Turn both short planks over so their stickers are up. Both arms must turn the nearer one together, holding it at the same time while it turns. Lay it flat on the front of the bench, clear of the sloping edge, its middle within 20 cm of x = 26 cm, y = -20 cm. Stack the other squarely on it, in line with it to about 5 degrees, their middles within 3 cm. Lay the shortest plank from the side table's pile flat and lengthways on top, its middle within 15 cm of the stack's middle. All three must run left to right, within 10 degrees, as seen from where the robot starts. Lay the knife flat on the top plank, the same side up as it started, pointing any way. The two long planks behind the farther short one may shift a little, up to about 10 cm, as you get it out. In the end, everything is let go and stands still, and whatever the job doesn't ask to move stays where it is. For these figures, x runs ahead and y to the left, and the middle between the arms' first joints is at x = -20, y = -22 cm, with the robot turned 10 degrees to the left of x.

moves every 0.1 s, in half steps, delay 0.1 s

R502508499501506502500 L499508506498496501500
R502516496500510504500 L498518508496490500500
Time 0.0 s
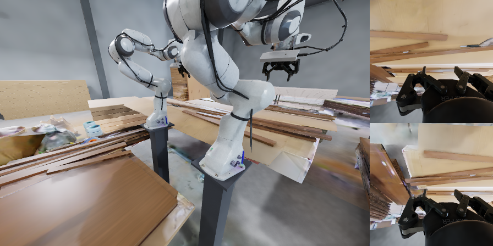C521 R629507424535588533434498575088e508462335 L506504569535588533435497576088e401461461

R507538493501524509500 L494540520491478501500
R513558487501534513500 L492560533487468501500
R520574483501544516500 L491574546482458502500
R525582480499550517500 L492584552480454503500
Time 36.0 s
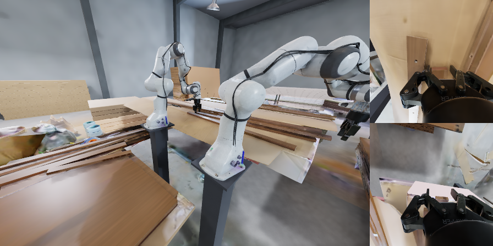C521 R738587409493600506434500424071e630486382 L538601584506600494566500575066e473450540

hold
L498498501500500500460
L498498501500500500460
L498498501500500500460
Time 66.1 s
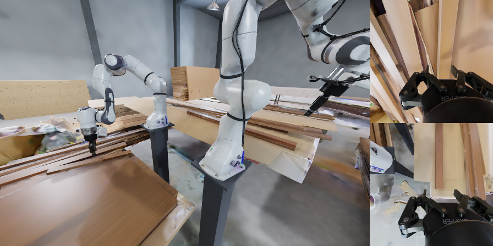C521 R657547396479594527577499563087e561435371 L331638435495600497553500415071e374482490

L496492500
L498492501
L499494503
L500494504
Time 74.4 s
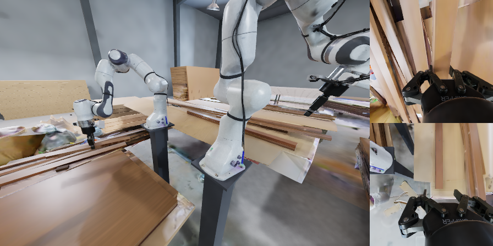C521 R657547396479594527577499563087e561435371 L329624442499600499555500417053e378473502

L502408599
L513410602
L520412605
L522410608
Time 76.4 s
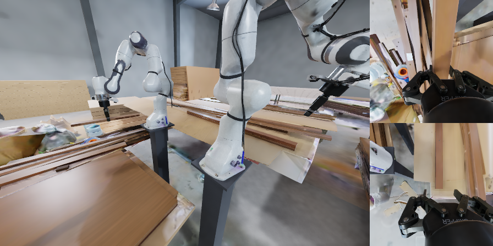C521 R657547396479594527577499563087e561435371 L336589488501600500555500416053e415443517

hold
L503504498
L503504498
L503504498
L503504498
L503504498
L503504498
L503504498
L503504498
L502504499
hold
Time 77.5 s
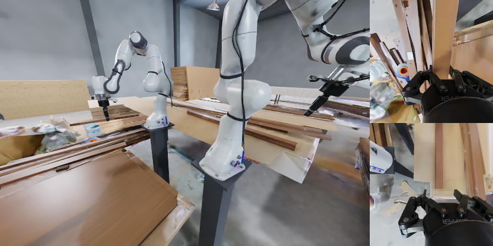C521 R657547396479594527577499563087e561435371 L336589488501600500555500416053e415443517

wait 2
L504498510
L510496520
L521488546498504501490
L531480570499506503490
L531478570504506502490
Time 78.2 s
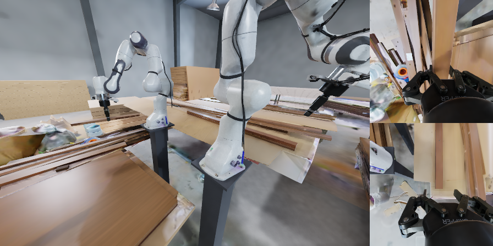C521 R657547396479594527577499563087e561435371 L337589490502600497554497416053e416442517

L538474580508504502490
L542472584511504503490
L546468589511504503490
L547468603514504503490
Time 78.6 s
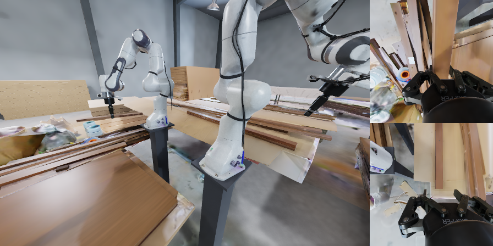C521 R657547396479594527577499563087e561435371 L342586499501600492551493414053e423439512

L550470612520504502490
L550468612522504501490
L548464604518506498490
L546464594511506498490
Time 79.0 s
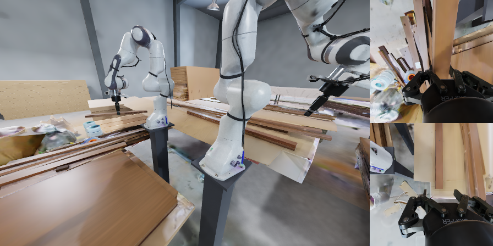C521 R657547396479594527577499563087e561435371 L349582516499600497549498413053e430437494

L546464587505506497490
L550468582502506496490
L554472580502506496490
L556472576502506496490e519504458
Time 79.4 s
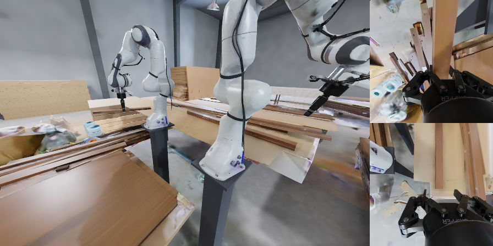C521 R657547396479594527577499563087e561435371 L354579528498600499546500411053e433436488

L563476572502508496490e518506456
L569478570501508494490
L573478573503510493490
L577482572501510494490
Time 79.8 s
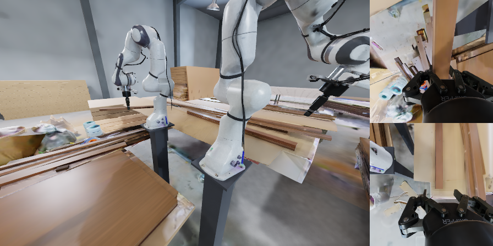C521 R657547396479594527577499563087e561435371 L361576539498600499542500409053e435436486

L579484571501510494490
L581486570500510496490
L582486569500512496490
L584486568500512496490
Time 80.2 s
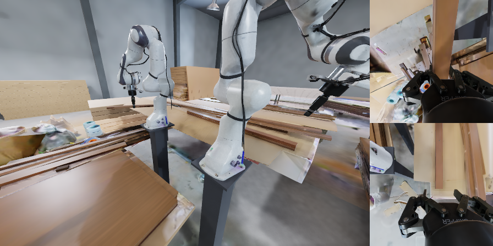C521 R657547396479594527577499563087e561435371 L372575552498600500537501407053e436436485

L583486566499512494490
L586488564499512494490
L588488563500512493490
L589488560500510493490
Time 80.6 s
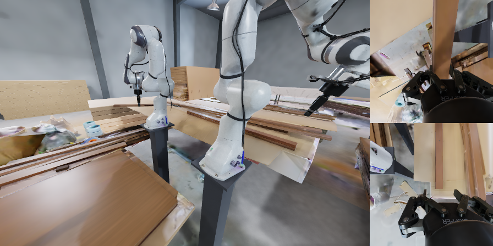C521 R657547396479594527577499563087e561435371 L381574561497600500530501405053e436436486

L596490556499512491490
L601490553499512491490
L603490549499514491490
L606492543499514491490
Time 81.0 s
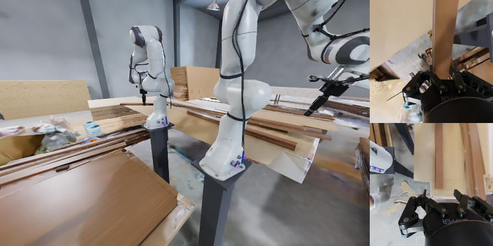C521 R657547396479594527577499563087e561435371 L393574571496600500522501402053e436436489

L608492539499516491490
L609492536498516489490
L611492535498516489490
L611492532499516491490
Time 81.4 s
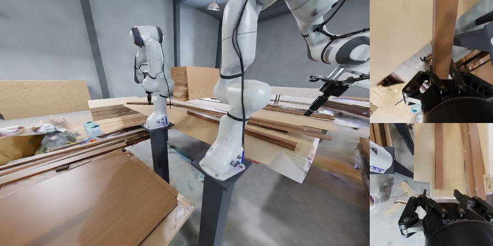C521 R657547396479594527577499563087e561435371 L406573578497600501512501401053e437436490

L609494532498516492490
L611494524498516492490
L613496520498518492490
L610496515498516492490
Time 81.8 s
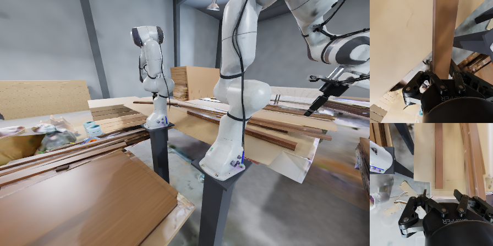C521 R657547396479594527577499563087e561435371 L420573584497600501502501400053e437435492

L612498506498516492490
L612498499496516493490
L613498494496518493490
L614498491496518493490
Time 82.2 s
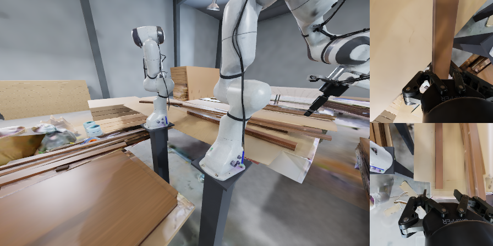C521 R657547396479594527577499563087e561435371 L433573586497600501493501400053e438435493

L616496490496518493490
L615496488498516492490
L614496486496516493490
L613496485496516493490
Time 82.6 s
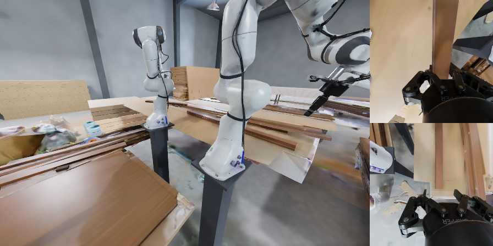C521 R657547396479594527577499563087e561435371 L450573587497600502481501402053e439435495

L611498486496518493490
L610500480496518493490
L610500477494518494490
L606502475495518496490
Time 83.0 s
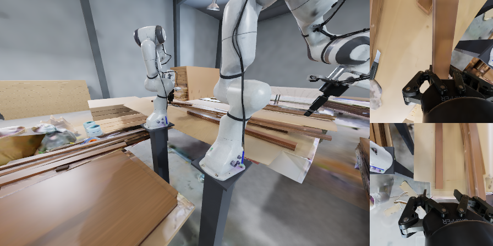C521 R657547396479594527577499563087e561435371 L463572586498600502472501404053e439435495

L605504468495518496490
L604506462495518496490
L603508458494518494490
L601510454493518497490
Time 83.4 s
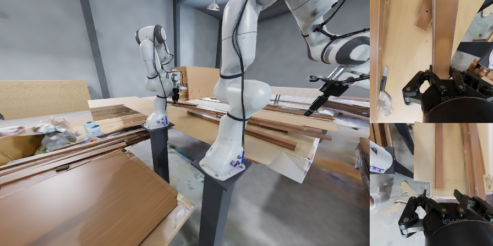C521 R657547396479594527577499563087e561435371 L478572582499600503460502408053e440435496

L601512450493520497490
L600512448493520497490
L600514448493520497490
L600516448493518497490
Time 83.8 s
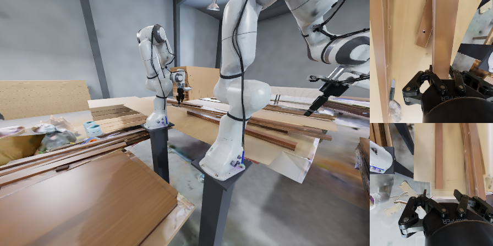C521 R657547396479594527577499563087e561435371 L492571575499600503449502414053e442435496

L600518448492518498490
L599520446492516498490
L600520445490516499490
L599518446490514499490
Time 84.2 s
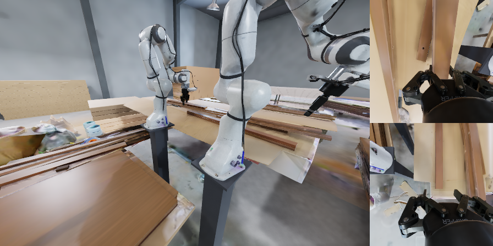C521 R657547396479594527577499563087e561435371 L504572568500600504441503420053e443434497

L598518442491512501490
L596518439493510500490
L593520433493508500490
L591520427490506499490
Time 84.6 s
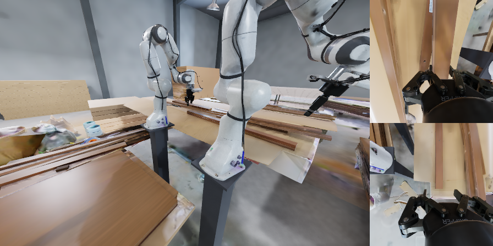C521 R657547396479594527577499563087e561435371 L516573560500600504435503424053e447434498

L589520424490506499490
L588520425491506501490
L589520424491506501490
L590520421491504501490
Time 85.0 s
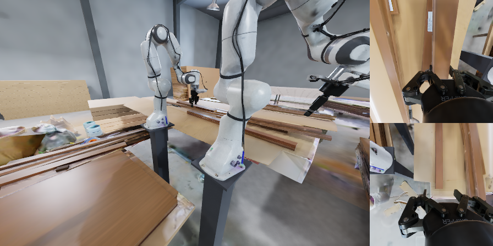C521 R657547396479594527577499563087e561435371 L527574551500600504431503427053e451434499

L590522421489504502490
L589522419489504502490
L589524419489504502490
L588524418489504502490
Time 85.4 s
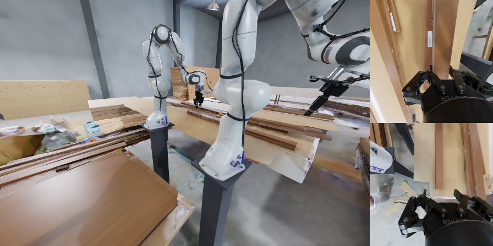C521 R657547396479594527577499563087e561435371 L536574542501600505429504430053e455435500

L588524418489506502490
L588524418489506502490
L586524419489506502490
L585524417490506504490
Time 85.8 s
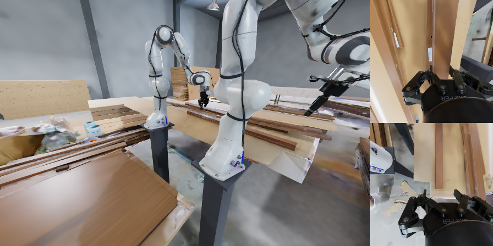C521 R657547396479594527577499563087e561435371 L549575531502600503426503433053e462436502

L584524418492506502490
L582524419493506504490
L583528421494506506490
L584530423494506506490
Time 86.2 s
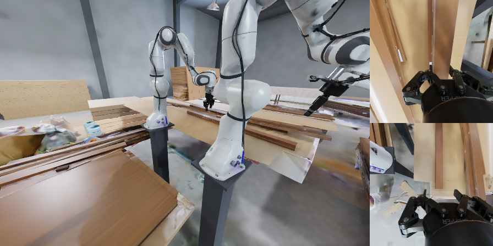C521 R657547396479594527577499563087e561435371 L559576522503600502424504435053e468437504

L575530431495506508490
L572538434494506509490
L565544441494504509490
L552542451494502509490
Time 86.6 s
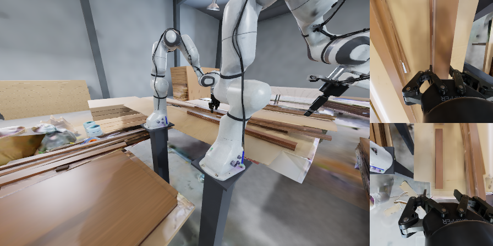C521 R657547396479594527577499563087e561435371 L570577513504600502422504437053e475440506

L541548460496502509490
L532550468496502509490
L525546473496500509490
L520546479497500507490
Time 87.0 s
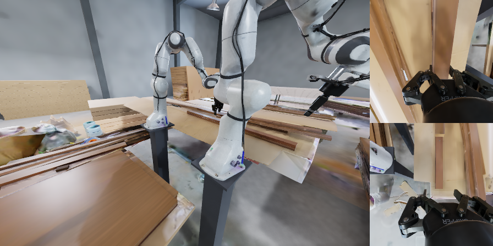C521 R657547396479594527577499563087e561435371 L576582509503600501422503438053e483443509

L513544483497500507490
L509542485499500506490
L509538488
L509538488
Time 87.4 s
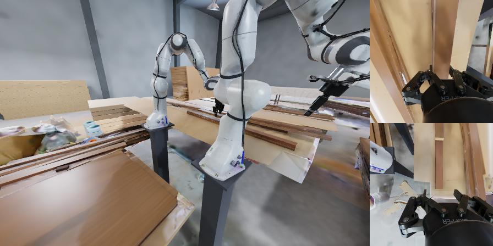C521 R657547396479594527577499563087e561435371 L577585508502600501421502438053e486445510

L508538486
L506538487
L506536487
L506532487
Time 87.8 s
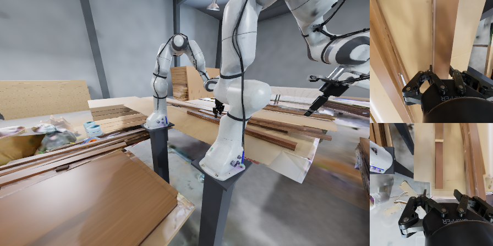C521 R657547396479594527577499563087e561435371 L577588508502600501421502438053e488446511

L506528487
L506524487
L504524488
L505520490
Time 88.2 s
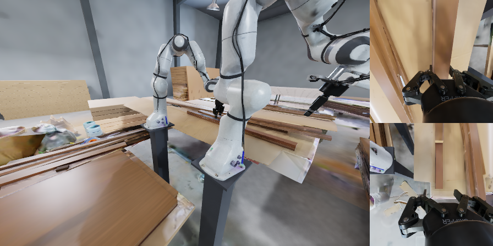C521 R657547396479594527577499563087e561435371 L577589508502600501422502438053e489447511

L503516493
L502508499
hold
L498496504
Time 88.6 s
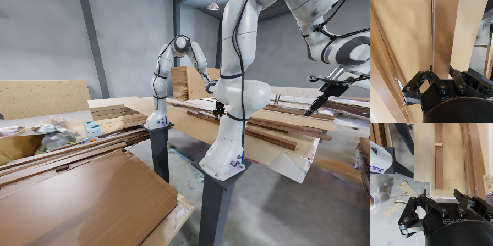C521 R657547396479594527577499563087e561435371 L578592507500600500422500438053e492448511

L497494502
L496494500
L494494501
L494494501
L494494501
L494494501
L494494501
L496494500500500500519
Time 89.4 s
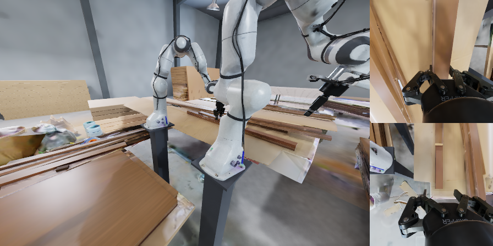C521 R657547396479594527577499563087e561435371 L578592507500600500422500438053e492448511

L496494500500500500519
L496494500500500500519
L496496500500500500512
L493502500
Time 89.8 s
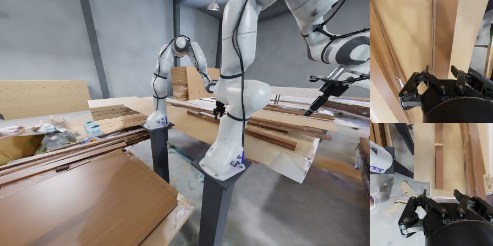C521 R657547396479594527577499563087e561435371 L579590507501600501422501438071e491448511

L491508496
L492510495
L492510495
L498506497
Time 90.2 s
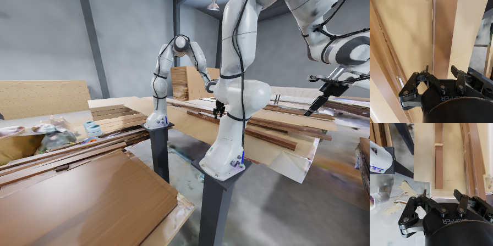C521 R657547396479594527577499563087e561435371 L578591507500600501422501438072e491447511

L501504497
L503504498
L503496498
L503488498
L504470500
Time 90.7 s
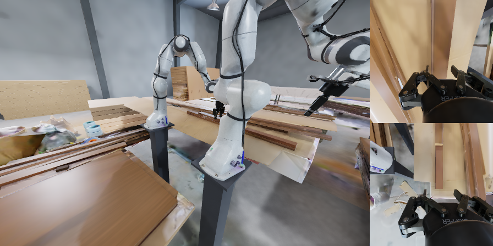C521 R657547396479594527577499563087e561435371 L577591507500600500421500438072e490447511

L503450501
L496436509
L487428517
L473438536
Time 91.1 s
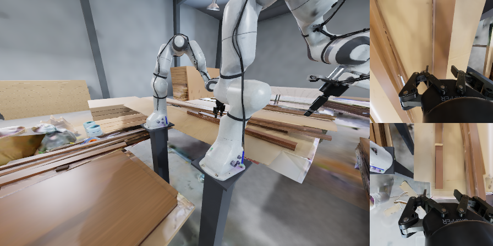C521 R657547396479594527577499563087e561435371 L578586508501600501422501438072e488446511

L460454550
L447472563498500501500
L441484569499500498500
L440490570499500498495
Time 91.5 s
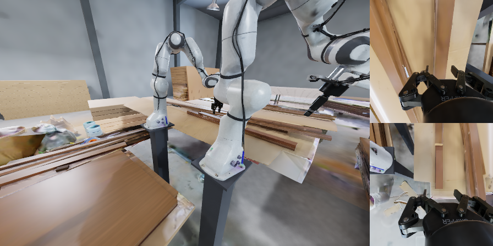C521 R657547396479594527577499563087e561435371 L573580516500600501422501438072e481442510

L443490572500500496495
L446490573500498496494
L447488575
L450488575499500494500
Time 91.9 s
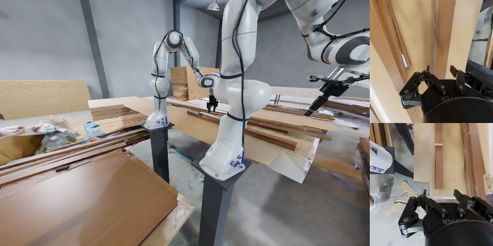C521 R657547396479594527577499563087e561435371 L565581527500600502422501437067e476440511

L452488574500500493500
L452488574500500493500
L452488574500500493500
L452486574500500493495
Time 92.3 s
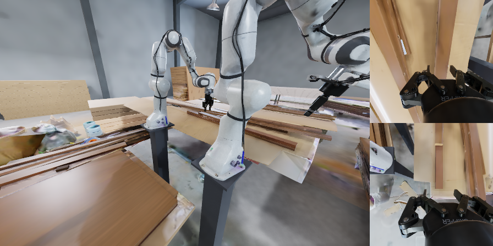C521 R657547396479594527577499563087e561435371 L556581541500600503423502437066e472439511

L452486574500500493495
L452486574500500493494
L453486576500500493500
L453488576500500493500
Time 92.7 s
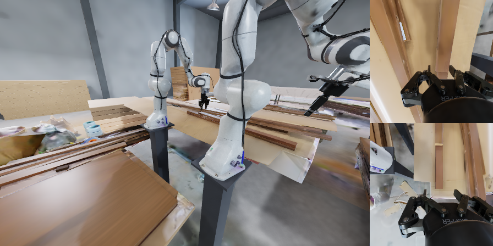C521 R657547396479594527577499563087e561435371 L548581553501600503423503436060e469438513

L454488575502500492500
L454488575502498492500
L454488575500498493500
L454488575500500493495
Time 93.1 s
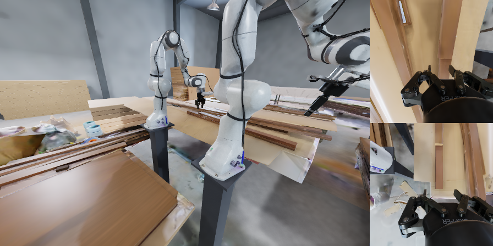C521 R657547396479594527577499563087e561435371 L540581564503600504424504436060e467438514

L454486578501500494495
L454488578503500493494
L457488578503500493500
L457488578502500492500
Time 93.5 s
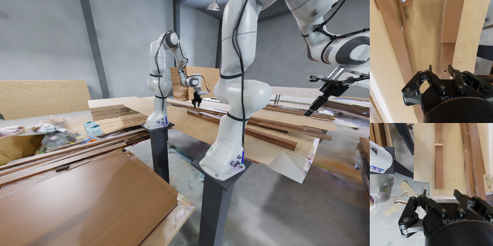C521 R657547396479594527577499563087e561435371 L532580576503600505424506435054e465438516

L458490580502500492500
L459490582502500492500
L460492583501500494500
L464492586
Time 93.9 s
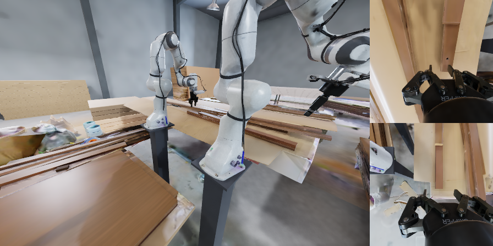C521 R657547396479594527577499563087e561435371 L524580586505600505424507435054e463438518

L466494589501500494500
L467498591501500494494
L465504592500500496494
L466508594500500496494
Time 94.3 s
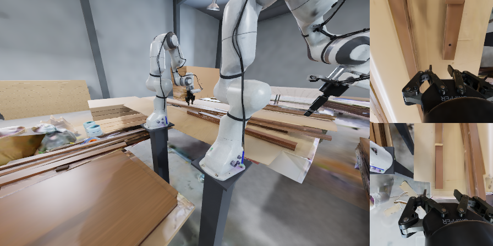C521 R657547396479594527577499563087e561435371 L515578598507599507425510435048e461438521

L465512596
L466514598
L465514599498500497500
L465514599
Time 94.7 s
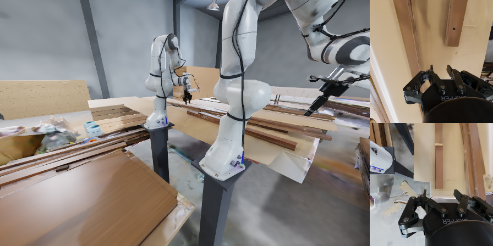C521 R657547396479594527577499563087e561435371 L508578610508599509425512435047e461439525

L464512597498500497500
L464512597498500497495
L463510596498500497495
L461512597498500497494
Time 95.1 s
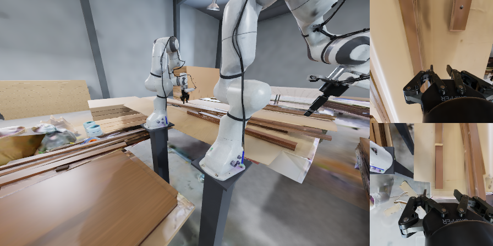C521 R657547396479594527577499563087e561435371 L501578622509599509426513434042e461441531

L462512599
L462516599
L462520599
L462526599
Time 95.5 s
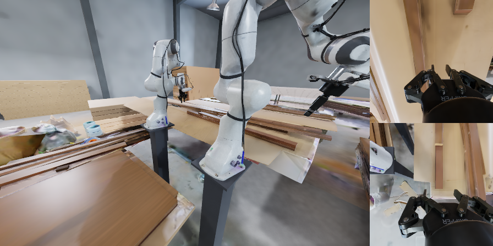C521 R657547396479594527577499563087e561435371 L494578632510599510426514434041e461444536

L462530599
L460532600e521550572
L460534600e519552573
L461534601
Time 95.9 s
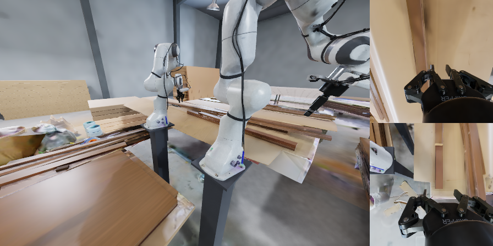C521 R657547396479594527577499563087e561435371 L485580645510599509427514433041e461449545

L463534600
L467532595
L469530587
L474526577
